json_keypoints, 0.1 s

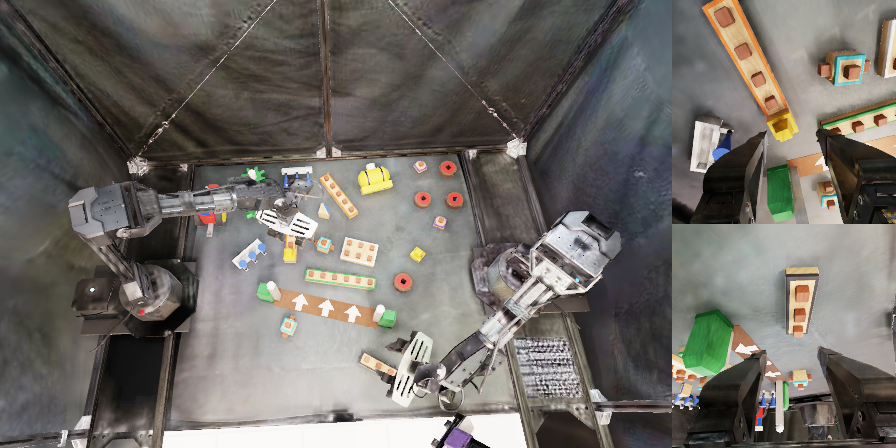R -193 -103 77, 25 42 -87, -86 51 0, 47. L 115 110 80, -7 -8 -99, -42 -90 10, 47. Camera -276 10 1033, 42 -2 -91, -5 -100 0
{"right": {"points": [-222.5, -154.1, 182.0, -164.3, -120.0, 77.3, -221.7, -86.2, 77.6]}, "left": {"points": [123.2, 119.8, 198.9, 100.4, 80.3, 83.0, 128.6, 140.2, 76.2]}}

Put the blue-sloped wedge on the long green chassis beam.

{"right": {"points": [-222.5, -154.1, 182.0, -163.9, -120.2, 77.4, -222.1, -86.0, 77.6]}, "left": {"points": [152.5, 114.4, 189.4, 113.6, 70.9, 79.3, 159.0, 119.0, 65.0]}}
